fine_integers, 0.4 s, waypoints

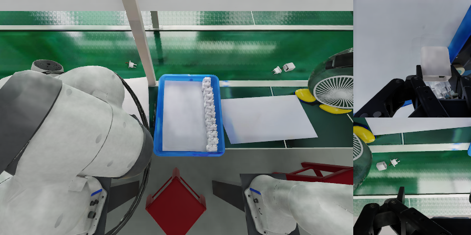R 347 -446 398, 48 0 -88, 2 100 2, 87. L 293 591 69, -34 54 -77, -94 -12 33, 40. Camera 84 1 725, 34 -1 -94, -1 -100 0
34667,-44597,39791,380,26438,135,8740,29296,59067,6914,-20099,19682,9915,3979

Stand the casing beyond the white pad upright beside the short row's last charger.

34668,-44598,39795,380,26438,135,8745,26765,60211,6181,-20890,14955,8732,37
